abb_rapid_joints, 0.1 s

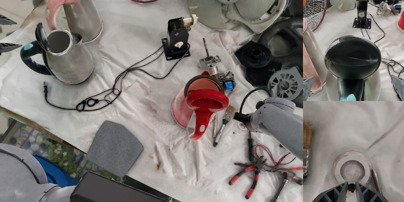R joints -23 -42 -25 -77 125 29 -30, 409 -270 39, 13 0 -99, -1 -100 0, 7. L joints 144 20 -74 -52 -111 -38 -75, 355 529 299, 53 -60 -60, -76 -65 -2, 82. Camera 97 -5 942, 30 11 -95, 34 -94 0
T_ROB_R: MoveAbsJ [-22.8,-42.4,-24.9,-77.4,124.5,28.7,-29.8], vmax, fine, tool0;
T_ROB_R: g_MoveTo 7.2;
T_ROB_L: MoveAbsJ [143.8,20.4,-73.6,-51.9,-111.0,-38.5,-74.7], vmax, fine, tool0;
T_ROB_L: g_MoveTo 81.8;

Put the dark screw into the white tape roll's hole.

T_ROB_R: MoveAbsJ [-22.6,-42.7,-24.8,-76.7,124.4,29.1,-29.3], vmax, fine, tool0;
T_ROB_R: g_MoveTo 0.0;
T_ROB_L: g_MoveTo 82.4;
